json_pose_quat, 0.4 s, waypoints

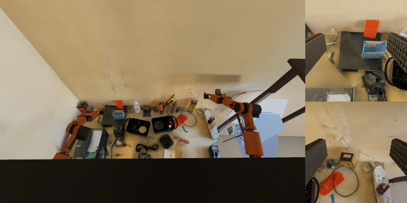R 619 -403 416, 75 -1 -67, 0 -100 1, 73. L 537 394 347, 72 1 -70, 1 -100 1, 72. Base. Camera 62 4 1164, 55 0 -83, -1 -100 0
{"right": {"position": [0.619, -0.403, 0.416], "rotation": [0.007, 0.912, 0.003, 0.409], "gripper": 0.073}, "left": {"position": [0.537, 0.394, 0.347], "rotation": [0.000, -0.922, -0.008, -0.388], "gripper": 0.072}, "base": [0.000, 0.000, 0.000]}

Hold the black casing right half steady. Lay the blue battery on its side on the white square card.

{"right": {"rotation": [0.006, 0.913, 0.003, 0.408]}, "left": {"rotation": [0.000, -0.921, -0.008, -0.389]}, "base": [0.018, -0.001, 0.001]}
